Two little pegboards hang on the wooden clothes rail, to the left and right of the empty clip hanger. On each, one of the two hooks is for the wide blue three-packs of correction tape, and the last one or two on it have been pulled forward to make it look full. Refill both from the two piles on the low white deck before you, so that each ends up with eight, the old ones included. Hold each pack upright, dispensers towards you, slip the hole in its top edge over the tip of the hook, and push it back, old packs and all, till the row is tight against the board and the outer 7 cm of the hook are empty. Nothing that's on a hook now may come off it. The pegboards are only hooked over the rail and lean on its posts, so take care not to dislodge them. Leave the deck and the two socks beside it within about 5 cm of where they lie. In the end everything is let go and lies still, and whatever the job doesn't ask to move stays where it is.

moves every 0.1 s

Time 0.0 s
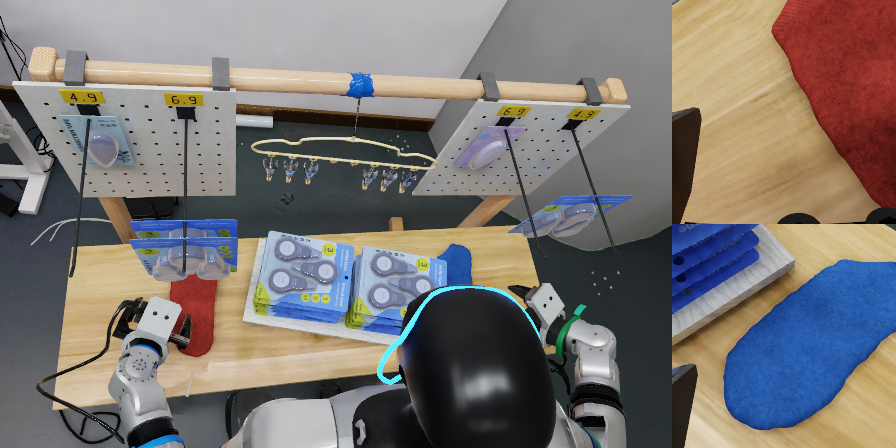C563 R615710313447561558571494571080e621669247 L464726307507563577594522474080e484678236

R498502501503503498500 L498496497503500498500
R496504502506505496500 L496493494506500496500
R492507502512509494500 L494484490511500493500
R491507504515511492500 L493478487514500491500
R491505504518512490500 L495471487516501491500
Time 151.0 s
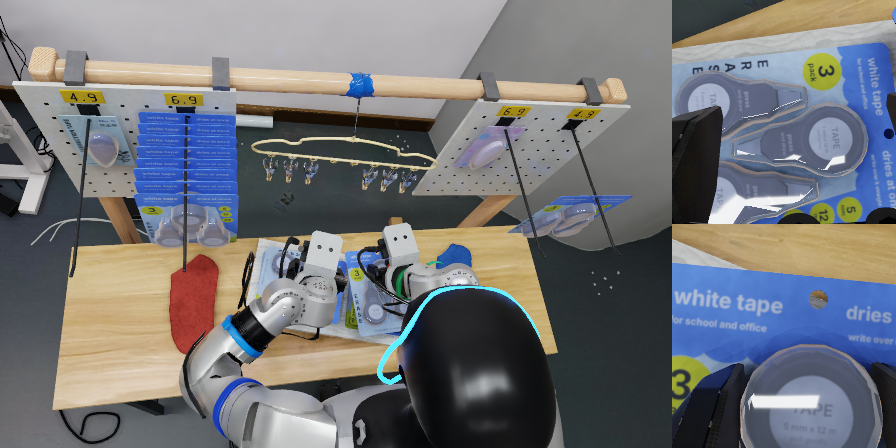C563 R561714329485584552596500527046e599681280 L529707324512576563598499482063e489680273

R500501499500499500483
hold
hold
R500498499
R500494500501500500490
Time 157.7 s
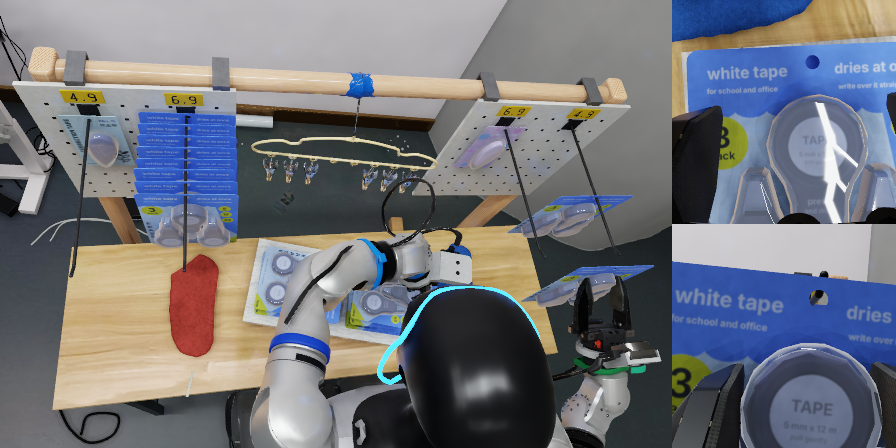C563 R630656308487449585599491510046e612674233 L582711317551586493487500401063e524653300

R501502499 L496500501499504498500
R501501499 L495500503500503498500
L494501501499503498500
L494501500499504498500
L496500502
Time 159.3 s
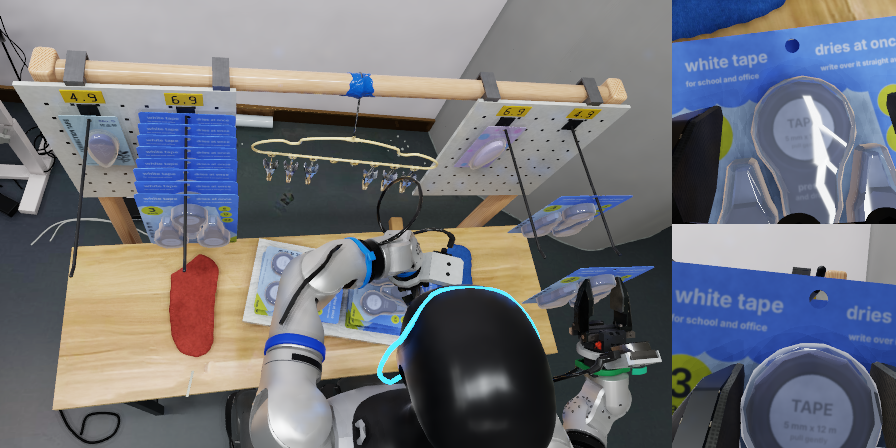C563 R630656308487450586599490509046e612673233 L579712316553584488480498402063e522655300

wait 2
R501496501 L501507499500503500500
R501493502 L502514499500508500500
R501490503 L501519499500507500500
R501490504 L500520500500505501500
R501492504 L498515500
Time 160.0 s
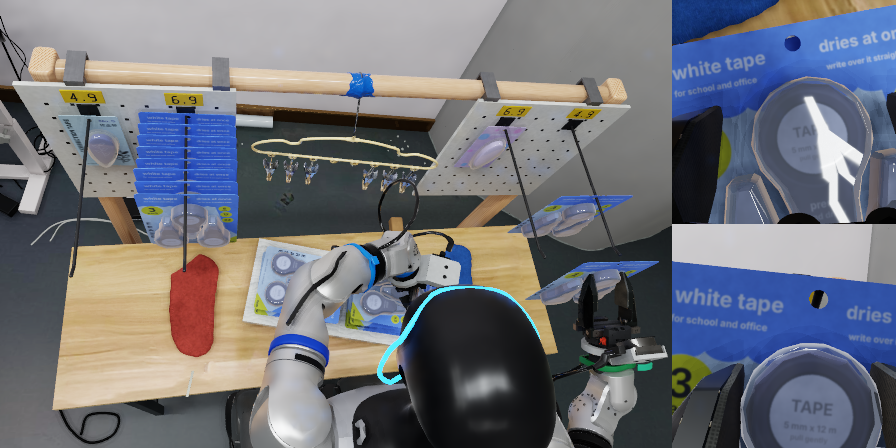C563 R630654309487451586599490510046e613672233 L580716316553583484474498403063e524658299

R501495504 L499511499
R501497504 L498507498500501501495
R501498504 L499506497500501501495
R500499504 L500504496500501500466
R500499505 L499504497500501500469
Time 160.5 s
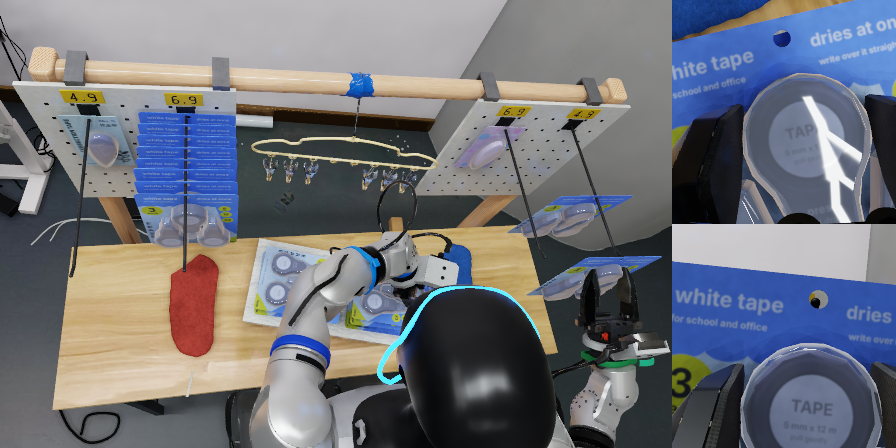C563 R631652310487451586599490509046e614672234 L580718316552584484473498404047e525659298

R500500506 L500503496499501501482
R500501506 L499503497500500501482
R500503506 L498500498500500501482
R499503506 L499497497
R499504506 L499493500499496501490
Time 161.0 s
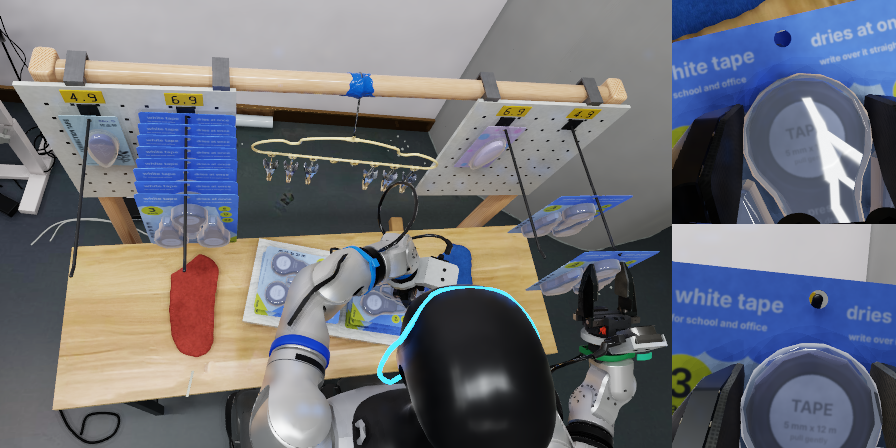C563 R631653312487450586599490509046e614672235 L580718316552584484473499404046e525659298

R499503506 L499490503499491500490
R500502504 L500489506499484499490
R500502503 L500491507499479499490
R500501502 L500493507499477499490
L499495507499476499490
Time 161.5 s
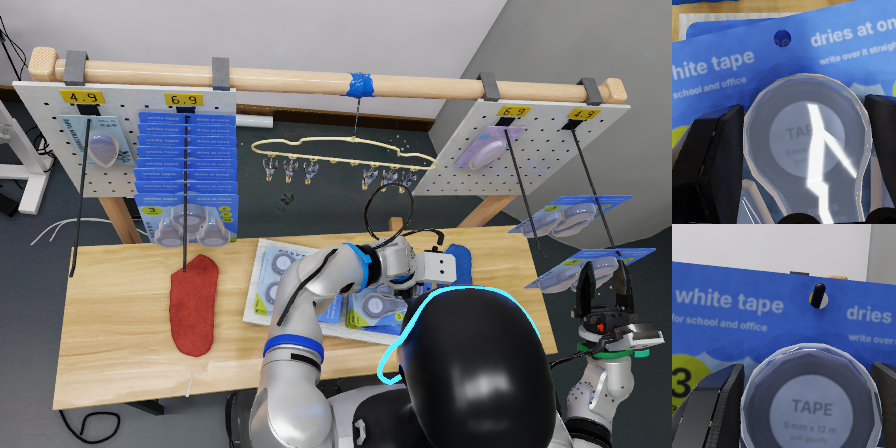C563 R630653314487451586599490509046e614673236 L578716319553585499499499400046e521658299

L498496506499476498490
L498495506499476498490
L497495507499476498490
L497495507499476499490
L496495507499476498490
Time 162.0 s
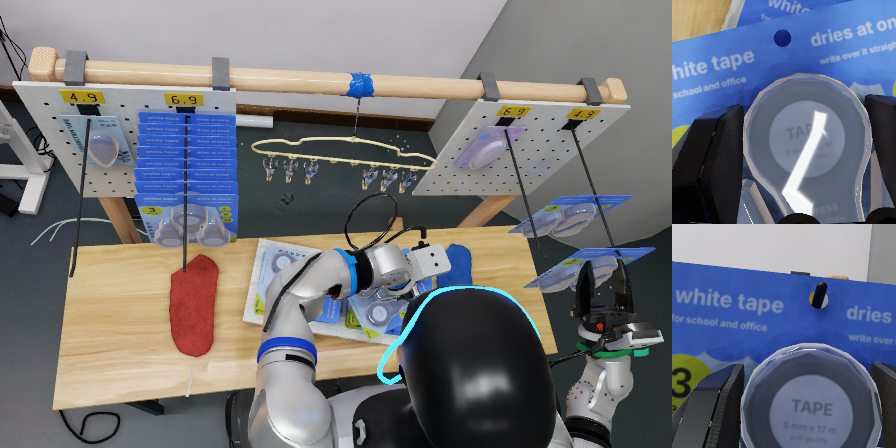C563 R630654314487451586599490509046e614673237 L575717322549585519535500407047e517662298

L496494506499477498490
L496494505499477498490
L496493506499477498490
L495494505499477498490
L497493504499477497490
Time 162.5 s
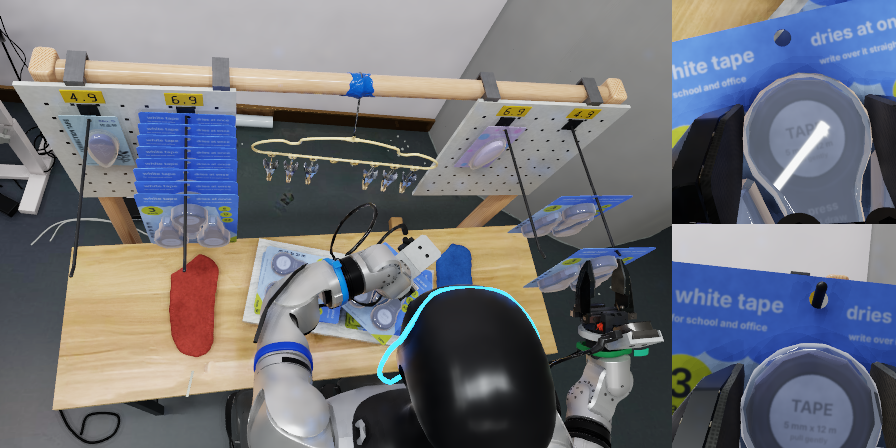C563 R630654314487451586599490509046e614673237 L570717325538586535567501426047e516668295

L497493503499477497490
L496493504500477497490
L495493504500477497490
L495493504500477497490
L495494503500477497490
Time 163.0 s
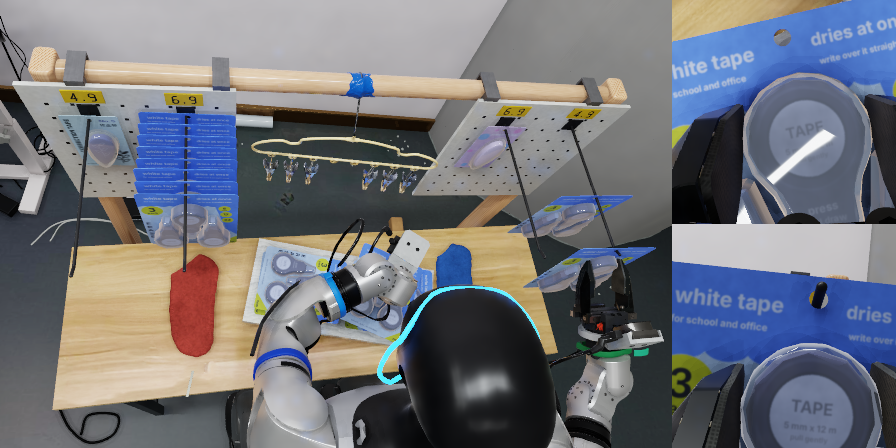C563 R630654314487451586599490509046e614673237 L566717327523585547589502454047e516674291

L495495502500477497490
L494497502501478497490
L496498501501481497490
L497498501501485497490
L498498501501486498490
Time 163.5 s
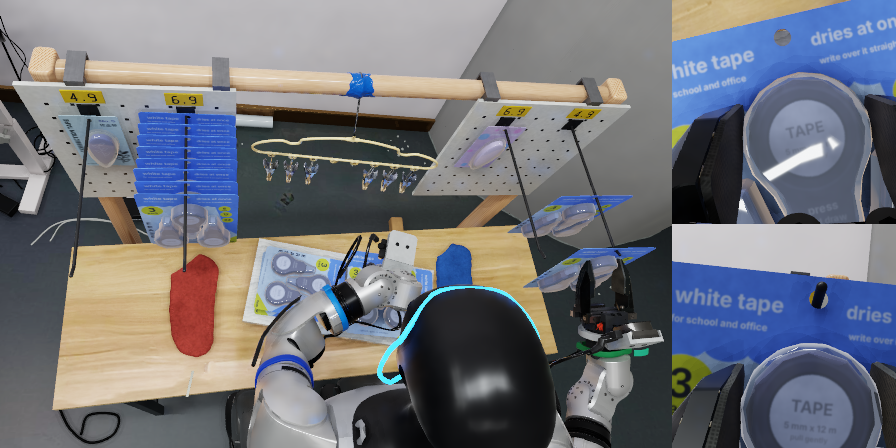C563 R630654314487451586599490509046e614673237 L562718327510585551598501480047e518678287

L498499501501486498490
L501501500501492498490
L501503500501496499490
L502502500
L502501498
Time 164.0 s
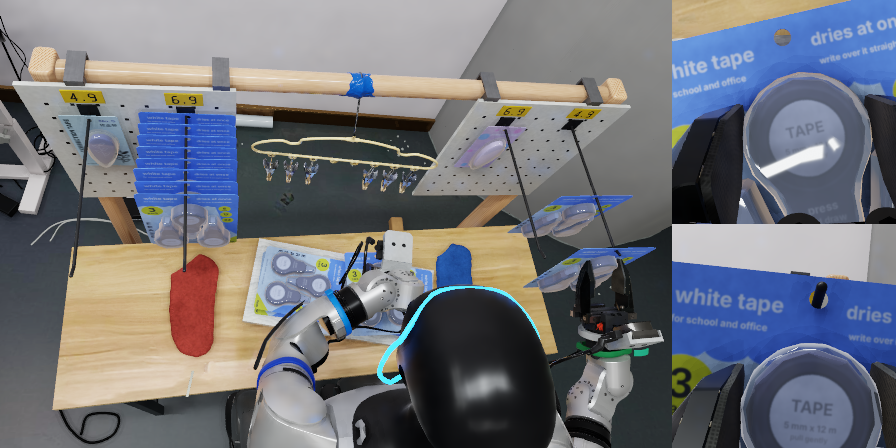C563 R630654314487451586599490509046e614673237 L561718328504585553600499493047e519679286

L502501498
L501501498
L501501498
L502501497
L501501497
L501501498
L501501498
hold
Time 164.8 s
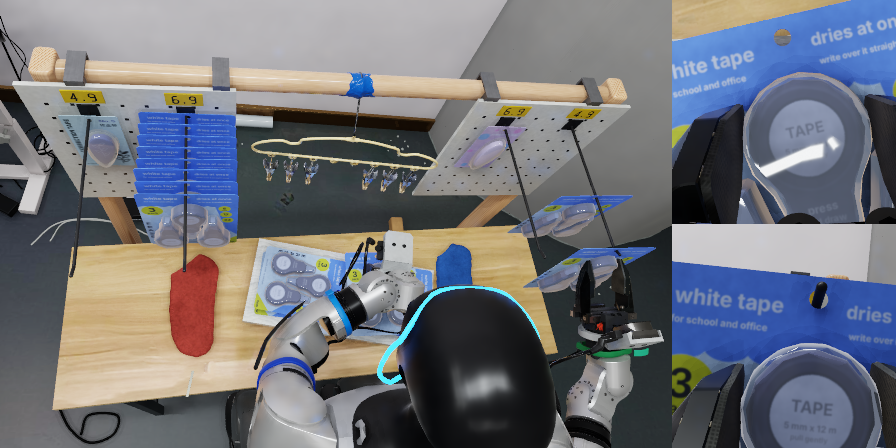C563 R630654314487451586599490509046e615673237 L561718328504584553600499493047e520679286

hold
R500502504 L501501499500501500518
R500503508 L501501499500501500518
R500503516501500500490 L501498500500501499514
R499503521 L501494501501501499500
